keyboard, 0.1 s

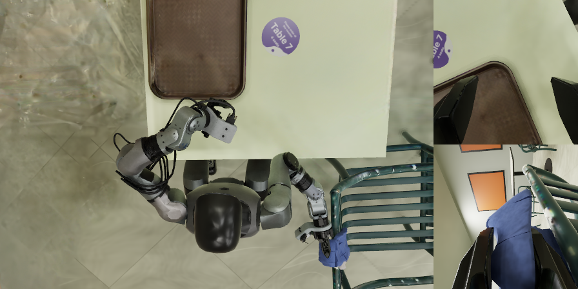R 323 1236 -662, 23 -1 -97, 9 100 1, 22. L -19 1107 -187, 49 87 -11, -42 12 -90, 65. Camera 1361, -3 97 -23, 100 3 0

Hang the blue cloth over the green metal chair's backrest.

R> a3 f5 l1 x22
